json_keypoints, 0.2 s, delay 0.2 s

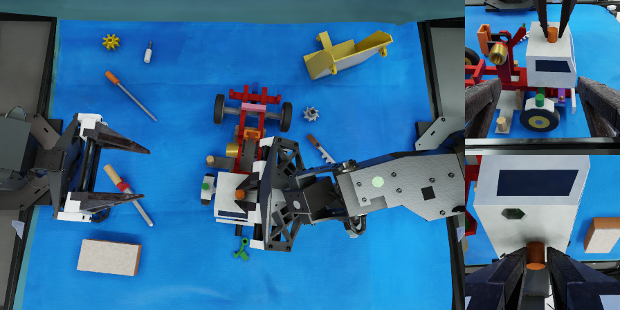R -83 -4 155, 6 50 -87, -99 11 -1, 15. L -56 153 198, -6 -99 -12, -100 6 2, 62. Camera -136 20 657, 23 -1 -97, 1 -100 1
{"right": {"points": [-89.8, -63.2, 258.8, -65.5, -5.4, 155.0, -99.9, -1.6, 154.8]}, "left": {"points": [-48.5, 272.3, 211.9, -97.1, 155.9, 198.7, -15.3, 150.8, 196.7]}}

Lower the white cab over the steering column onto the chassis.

{"right": {"points": [-89.3, -63.2, 252.0, -72.4, -4.8, 148.1, -92.3, -2.5, 148.1]}, "left": {"points": [-48.5, 272.2, 211.7, -97.7, 155.9, 198.6, -14.8, 150.8, 196.6]}}
